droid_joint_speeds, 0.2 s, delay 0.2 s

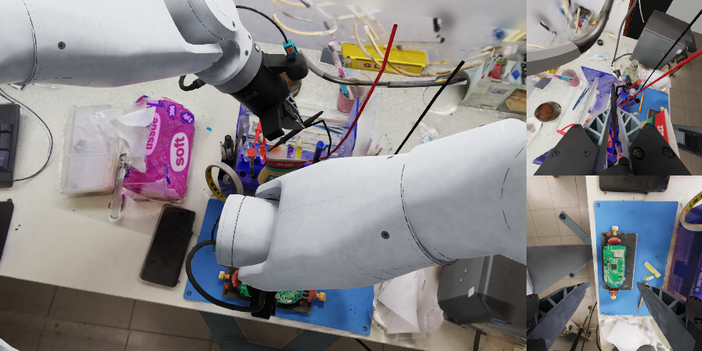R joints 41 -91 -43 -123 121 40 -3, 223 7 120, 0 -5 -100, 100 0 0, 72. L joints 137 71 -117 -92 -109 14 -37, 446 10 229, 7 -56 -83, -95 -29 12, 10. Camera 121 2 790, 38 7 -92, 18 -98 0

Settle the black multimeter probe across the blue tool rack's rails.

[0.00, 0.00, 0.00, 0.00, 0.00, 0.00, 0.00, 0.13, -0.02, 0.00, 0.01, -0.02, -0.02, 0.00, 0.02, 0.96]
